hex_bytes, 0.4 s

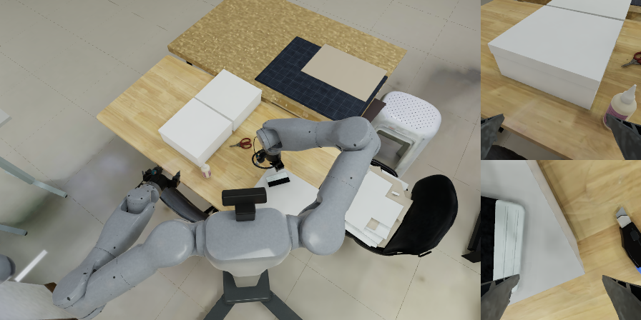R 130 1124 573, 11 99 5, -45 1 89, 68. L -315 1089 520, 17 58 80, 98 -1 -21, 83. Camera 1267, -1 89 47, 100 2 0

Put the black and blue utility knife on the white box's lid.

70CCB195478C92E24C2A2800800800800800800000
